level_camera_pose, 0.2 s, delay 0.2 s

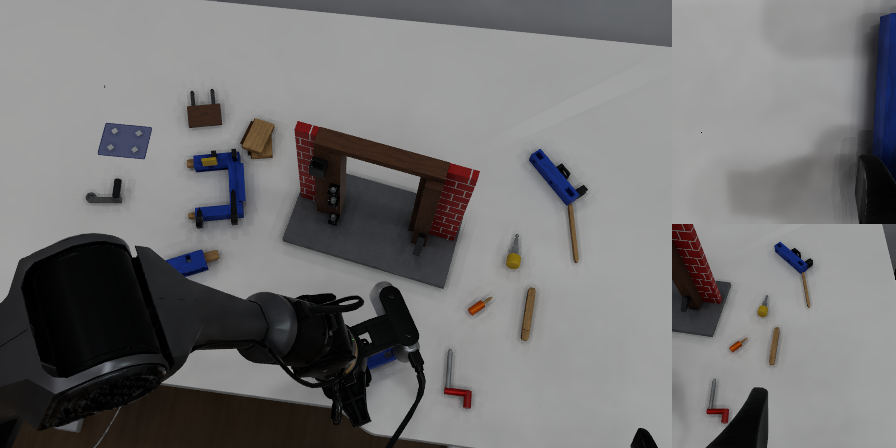R 289 585 57, 4 62 78, 99 7 -11, 100. L 12 867 184, 12 99 7, 37 2 -93, 15. Camera 886, 0 92 40, 100 0 0
R572646264504562578599507489100 L503717296512599507537502407015

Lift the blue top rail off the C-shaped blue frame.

L504717296514599508536502407000
